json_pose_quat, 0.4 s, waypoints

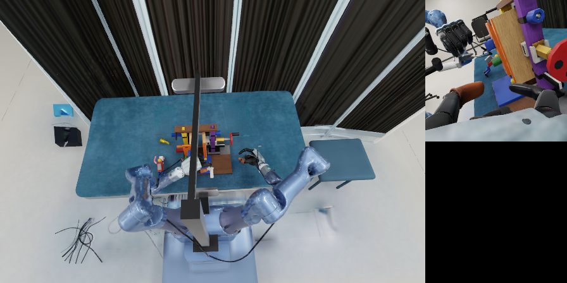R 332 -188 178, 17 98 -3, 91 -17 -37, 32, tips 3 100 113, -8 127 135, -13 79 74, -29 85 66, -47 88 59. L 267 -23 198, -4 -82 -58, 16 -58 80, 21, tips -2 103 111, 14 124 133, 23 76 91, 36 82 75, 55 87 71. Camera -157 -29 1265, 47 -2 -88, -5 -100 -1
{"right": {"position": [0.332, -0.188, 0.178], "rotation": [0.541, -0.627, -0.350, -0.438], "gripper": 0.032, "thumb": [0.003, 0.100, 0.113], "index": [-0.008, 0.127, 0.135], "middle": [-0.013, 0.079, 0.074], "ring": [-0.029, 0.085, 0.066], "little": [-0.047, 0.088, 0.059]}, "left": {"position": [0.267, -0.023, 0.198], "rotation": [0.456, 0.886, 0.062, -0.056], "gripper": 0.021, "thumb": [-0.002, 0.103, 0.111], "index": [0.014, 0.124, 0.133], "middle": [0.023, 0.076, 0.091], "ring": [0.036, 0.082, 0.075], "little": [0.055, 0.087, 0.071]}}

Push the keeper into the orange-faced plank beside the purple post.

{"right": {"position": [0.316, -0.175, 0.175], "rotation": [0.613, -0.632, -0.252, -0.402], "gripper": 0.038}, "left": {"position": [0.296, -0.034, 0.216], "rotation": [0.480, 0.875, 0.061, 0.000], "gripper": 0.000, "ring": [0.036, 0.082, 0.076]}}
